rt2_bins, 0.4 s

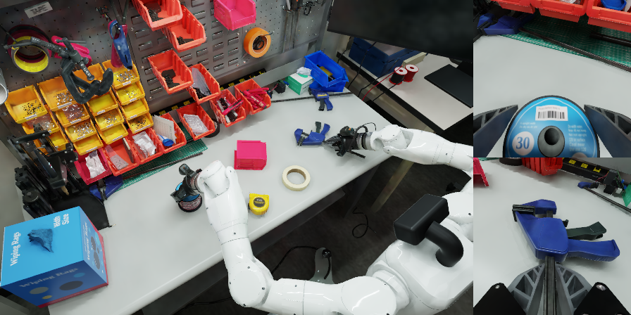R 544 -327 26, 76 25 -60, 41 -90 14, 12. L 689 324 79, 62 16 -77, 25 -97 0, 81. Camera 41 565 1125, 49 -37 -79, -59 -80 1

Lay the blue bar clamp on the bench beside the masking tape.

0 129 128 126 128 128 127 129 85 117 128 125 138 128 0
